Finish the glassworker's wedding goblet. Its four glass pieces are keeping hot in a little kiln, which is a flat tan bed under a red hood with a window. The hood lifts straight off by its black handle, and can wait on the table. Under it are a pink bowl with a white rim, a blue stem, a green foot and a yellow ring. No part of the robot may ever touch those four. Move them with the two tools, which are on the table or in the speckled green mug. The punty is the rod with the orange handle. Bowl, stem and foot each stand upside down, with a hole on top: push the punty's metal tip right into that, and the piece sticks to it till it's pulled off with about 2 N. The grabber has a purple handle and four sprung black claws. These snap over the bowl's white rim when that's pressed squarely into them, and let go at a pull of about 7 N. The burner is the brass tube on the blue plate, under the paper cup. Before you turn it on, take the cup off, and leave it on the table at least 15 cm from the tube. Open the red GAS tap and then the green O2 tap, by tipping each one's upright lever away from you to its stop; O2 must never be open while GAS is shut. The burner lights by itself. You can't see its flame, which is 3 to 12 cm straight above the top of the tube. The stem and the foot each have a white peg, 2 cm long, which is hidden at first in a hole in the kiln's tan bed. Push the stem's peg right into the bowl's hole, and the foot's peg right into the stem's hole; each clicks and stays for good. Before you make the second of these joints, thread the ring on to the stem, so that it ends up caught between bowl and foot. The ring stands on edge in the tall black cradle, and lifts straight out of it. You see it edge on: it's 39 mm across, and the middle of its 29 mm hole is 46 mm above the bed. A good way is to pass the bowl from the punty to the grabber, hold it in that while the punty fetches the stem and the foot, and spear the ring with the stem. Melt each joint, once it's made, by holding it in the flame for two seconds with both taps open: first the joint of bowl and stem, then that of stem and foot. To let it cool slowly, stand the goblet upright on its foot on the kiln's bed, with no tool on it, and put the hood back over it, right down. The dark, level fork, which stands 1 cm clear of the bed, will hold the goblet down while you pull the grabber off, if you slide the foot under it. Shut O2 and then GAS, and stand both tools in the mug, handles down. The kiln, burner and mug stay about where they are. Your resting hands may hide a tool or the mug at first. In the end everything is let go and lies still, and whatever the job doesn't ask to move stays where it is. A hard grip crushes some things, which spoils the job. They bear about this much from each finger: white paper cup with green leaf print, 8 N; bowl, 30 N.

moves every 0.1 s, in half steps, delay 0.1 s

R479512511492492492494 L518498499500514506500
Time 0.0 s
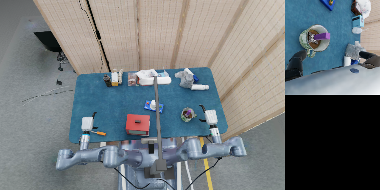C562 R608791363454568557492433574105e632735288 L407801353540578549493450586104e392730278

R459524520483482481494 L536496498497530514500
R449526525479476477493 L544496498497538518493
R451526525481476477495 L542496498497536518493
R451528525481476477493 L542498498497536518494
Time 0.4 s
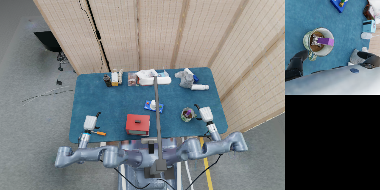C562 R601796367457579544475443579098e631729294 L414800352542582539515451586102e392727281

R449528525481476477495 L542496500497538518500
R449526525481478477494 L542496498497538518500
R449526523481480475500 L542496498499536518500
R449524523481482473500 L544498498497536516494
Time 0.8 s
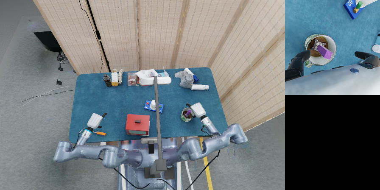C562 R591801372466590526454460579088e629721303 L422799352540587527542456579096e393722287

R447522521481484473500 L542498498497536516494
R445516517480490471500 L542498498497536518494
R443512515480494471500 L542498498497536518500
R439510513480496471500 L542496498497538518500
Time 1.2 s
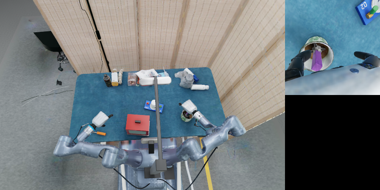C562 R580806376485598511441482579087e623712312 L431799352535592516565464566086e395716294

R439510511480498471500 L542496498499538518500
R460504504487500487500 L540496498499536518495
R482498501 L542496498497536518495
L544496498497536518500
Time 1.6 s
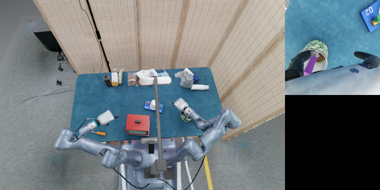C562 R571808377500600501438500579087e617706320 L440798351527596506584474547081e398710301

L542496498499536518500
L542498498499536518500
L542498498497538518500
L526498499499522510500
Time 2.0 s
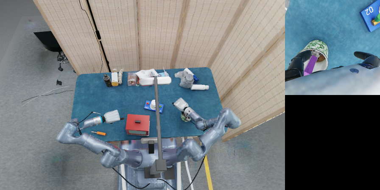C562 R571807377500600500438500579087e616706320 L449797350516599498596485524080e403705308

L520498501501518510500
L522500499499522512500
L528496500499524510500
L512498501500514506500
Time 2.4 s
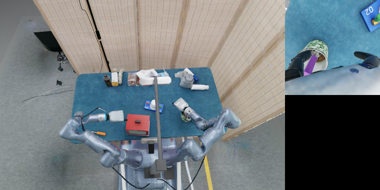C562 R571807377500600500438500579087e616706320 L455797350508600496599492509080e407702312

L510500501500510506500
L512500501500512506500
L516498501500512506500
L514500501500512506500
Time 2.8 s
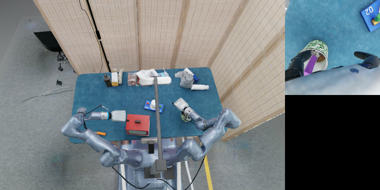C562 R571807377500600500438500579087e616706320 L458797350504600495600496499080e410700315

L512500499500512506500
L512500499500512506500
L506500500500508504500
hold
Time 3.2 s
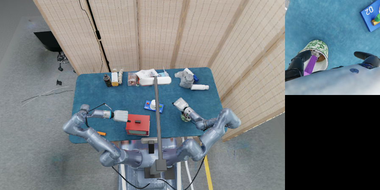C562 R571807377500600500438500579087e616706320 L460796350500600494600499493080e412699317

hold
hold
hold
R493512524494494508500 L530500504
R483522547487490513500 L560500505
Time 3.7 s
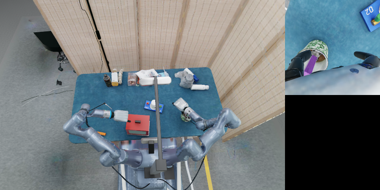C562 R571808378498600499438500579087e616706320 L461797350499600494600500492080e413699318

R490520546492488508500 L558498505
R474522541496492506500 L556500507
R461526548498498504500 L564500507
R460522540498500506500 L558498505
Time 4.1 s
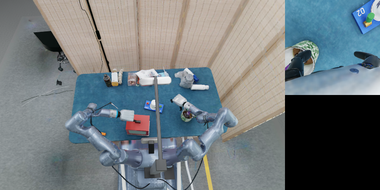C562 R567812388492599493435500576087e615711324 L473797351499600494600500492080e416698320

R461510522502508500500 L552502505
R463504510504512494500 L550504507
R456500504500516500500 L546500504
R470500506500512498500 L536502504
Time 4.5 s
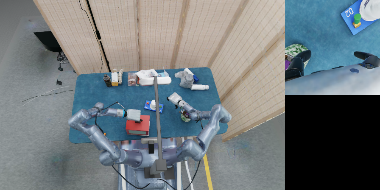C562 R560814393494600495439500579087e610714331 L483797352500600494600500491080e419698323

R480502503500506500500 L520500501
R486500497502506498500 L512508501
R486498493502508496500 L510516501
R482496495502508496500 L510516501
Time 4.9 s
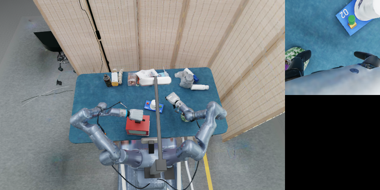C562 R557814393496600497444501583087e604713335 L487798352499600494600500491080e420698324

R486498497504508496500 L506514500
R488498495502506498500 L506514502
R488498495502506498500 L504514504
R488498497502506496500 L504514504
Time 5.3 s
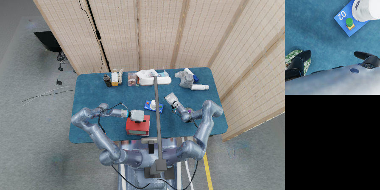C562 R555813392499600499448500585087e600713338 L489801352500600494600500491080e420701326

R488500495 L504510502
R494500498 L502504502
hold
hold
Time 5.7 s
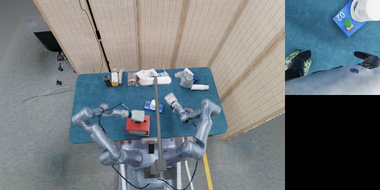C562 R553813392500600499449501586087e597713339 L490802352500600494600500491080e420702327

hold
L494498496
L489496489
L491496489
L494504494
L498512498
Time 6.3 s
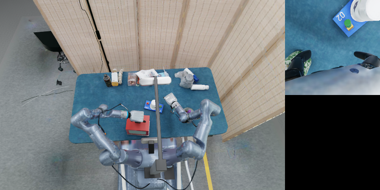C562 R553813392500600500449501586087e597713339 L488802351500600494600500492080e419702326

L500516498
L498516500
L498512502
L498506502502498500460
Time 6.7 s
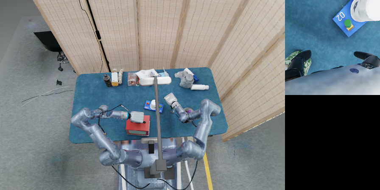C562 R553813392500600499449501586087e597713339 L488805351500600494600500491079e419704326

L500502502502498500460
L500498500500500500460
L500498500500500500463
L500498500500500500463
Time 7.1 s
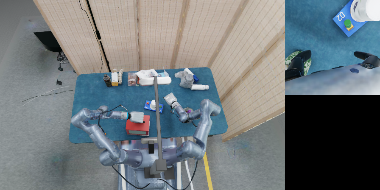C562 R553813392500600499449501586087e597713339 L488805351500600495600500492043e419704326

L500498500500500500463
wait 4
R479500521496498502500 L502488500
R458498542490496501500 L500474500
R443494555488492501500 L500468500
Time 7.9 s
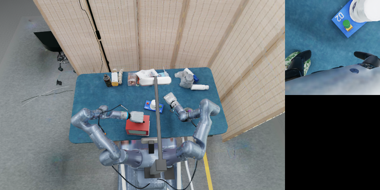C562 R551814394500600497449503586087e595712340 L488804351499600494600500493043e419703326

R462496532492494502500 L502480500
R455500514500500500500 L502470500
R437504509 L500454498
R419502512506502500500 L502444500
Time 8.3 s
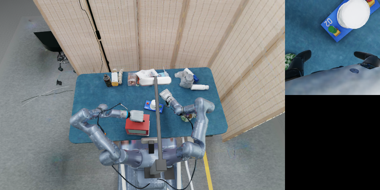C562 R542814400500600493448506585087e587711343 L488798351499600494600500493043e420698323

R426506506508504498500 L500446500
R424514494508502498500 L500444502
R424516490508502500500 L500444502
R454508494 L502466500
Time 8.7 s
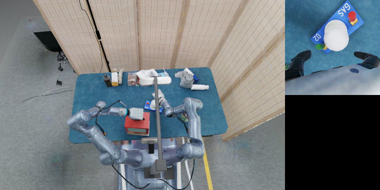C562 R527816401500600498450501586087e574715347 L488786351500600494600500493043e421690318

R482500499 L485468515502496500490
R500496506 L468458528500490500490
R498496502 L472464531502492500490
L466486534502490500490
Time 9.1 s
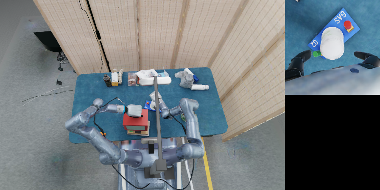C562 R523816400500600500450500587087e569717347 L484779354500600494600500497043e422686314

L456496544502484500490
L445500555502478502490
L468498534500486500490
L468498536500486498490
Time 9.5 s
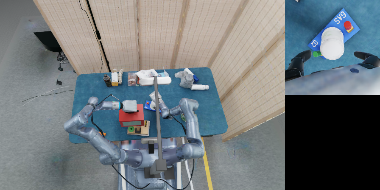C562 R523816400500600500450500587087e569717347 L476778362499600495600501507043e421686313

L460498544498482498490
L447500557500476500490
L468500536500486500490
L468504534500484500490
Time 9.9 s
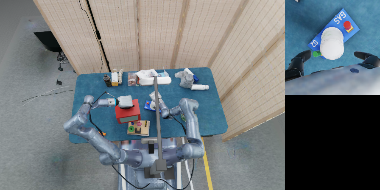C562 R523816400500600500450500587087e569717347 L468778371500600495598501519043e419688314

L458506544500480498490
L445510555502474500490
L464508536500482500490
L468516530500484500490
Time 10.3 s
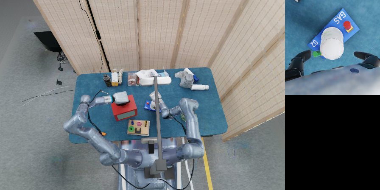C562 R523816400500600500450500587087e569717347 L460779379501600495595501532043e418690315

L460526540500480498490
L447534547500474500490
L466522530500482500490
L470526528500484500490
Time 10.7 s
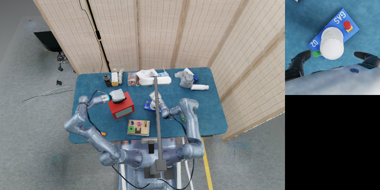C562 R523816400500600500450500587087e569717347 L452784386502600495590501544044e416694317

L464536538502482500490
L454546544500478500490
L473528527500484498490
L476528529500486500490
